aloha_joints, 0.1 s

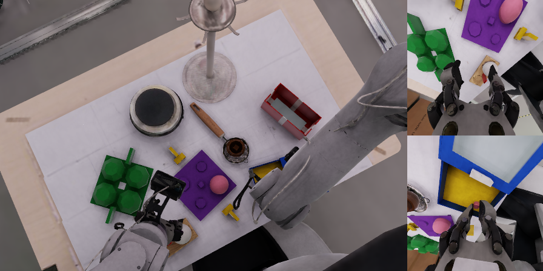R joints -15 -67 -47 -103 136 -4 -55, 179 -140 20, 3 -10 -99, -96 -26 0, 12. L joints 56 -45 -13 -112 50 17 -55, 249 107 92, 18 -23 -95, -78 -63 0, 59. Camera 230 20 1024, 16 -8 -98, -46 -89 0
[0.982, -0.788, -0.219, -1.951, 0.875, 0.288, -0.965, 0.49, -0.266, -1.169, -0.821, -1.800, 2.378, -0.073, -0.967, 0.10]

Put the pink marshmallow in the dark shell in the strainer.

[0.982, -0.788, -0.219, -1.951, 0.875, 0.288, -0.965, 0.50, -0.230, -1.153, -0.809, -1.860, 2.394, -0.078, -1.001, 0.06]
